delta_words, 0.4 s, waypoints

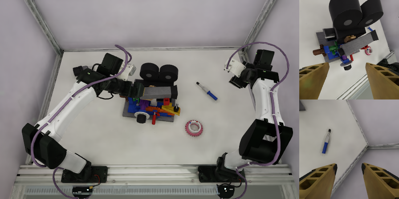R 383 753 559, -5 75 66, 54 -53 65, 53. L -85 729 461, 50 81 30, 84 -36 -41, 80. Camera 966, -2 87 49, 100 2 0

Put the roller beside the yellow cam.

R left 26 down 75 away 1 tipnear 11 cw 3 tipleft 14 open 1 L right 0 tipaway 0 open 1
